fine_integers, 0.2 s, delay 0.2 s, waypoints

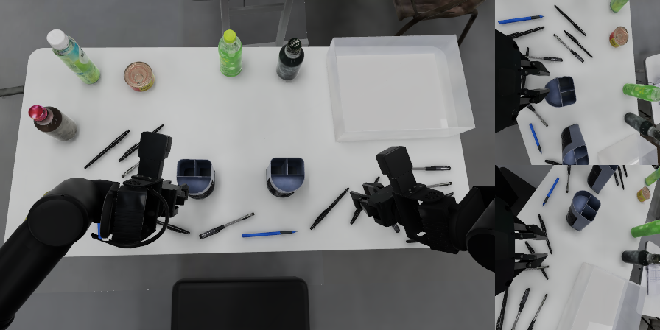R 391 -282 113, 34 23 -91, 45 -89 -6, 30. L 414 141 126, 32 -16 -94, -24 -97 8, 30. Camera 302 6 847, 22 -4 -98, -4 -100 3
39139,-28154,11318,-28565,-6563,-5852,2962,41391,14118,12634,29556,-3377,5088,2987

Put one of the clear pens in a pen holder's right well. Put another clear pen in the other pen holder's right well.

38708,-32393,10048,-29075,-7248,-4512,3096,41999,18725,10758,30436,-3159,3611,3116
